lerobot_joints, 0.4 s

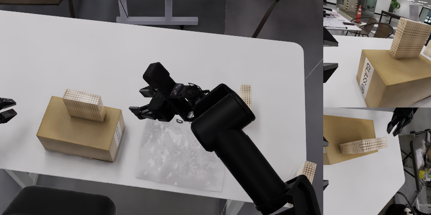R joints -48 -37 46 -107 -35 51 38, 490 -11 221, 22 76 -62, 96 -27 1, 52. L joints 5 53 4 -78 -26 -48 -23, 445 364 134, 69 -60 -41, -50 1 -87, 27. Camera -26 -171 1201, 46 9 -88, 19 -98 0
{"right_j1.pos": -47.9, "right_j2.pos": -37.1, "right_j3.pos": 45.9, "right_j4.pos": -107.5, "right_j5.pos": -35.2, "right_j6.pos": 51.1, "right_j7.pos": 37.5, "right_grip.pos": 48, "left_j1.pos": 5.1, "left_j2.pos": 52.6, "left_j3.pos": 3.9, "left_j4.pos": -78.3, "left_j5.pos": -26.2, "left_j6.pos": -47.9, "left_j7.pos": -23.2, "left_grip.pos": 25}

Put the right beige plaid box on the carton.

{"right_j1.pos": -30.5, "right_j2.pos": -44.8, "right_j3.pos": 28.9, "right_j4.pos": -116.6, "right_j5.pos": -44.4, "right_j6.pos": 56.4, "right_j7.pos": 17.6, "right_grip.pos": 53, "left_j1.pos": 5.1, "left_j2.pos": 52.6, "left_j3.pos": 3.9, "left_j4.pos": -78.3, "left_j5.pos": -26.2, "left_j6.pos": -47.9, "left_j7.pos": -23.2, "left_grip.pos": 25}
